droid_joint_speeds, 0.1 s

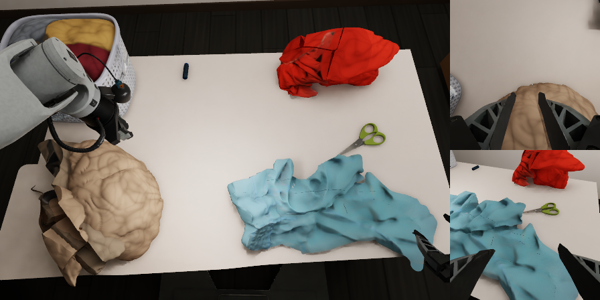R joints -123 -79 153 -120 0 28 82, 256 -405 171, 76 32 -57, 37 -93 -2, 82. L joints -37 -42 57 -86 -64 39 -49, 471 280 216, 8 -14 -99, -87 -50 0, 32. Camera 153 0 845, 39 6 -92, 2 -100 -6

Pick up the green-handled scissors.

[0.09, 0.13, -0.13, 0.05, -0.13, -0.07, 0.02, 0.00, 0.00, 0.00, 0.00, 0.00, 0.00, 0.00, 0.00, 0.62]
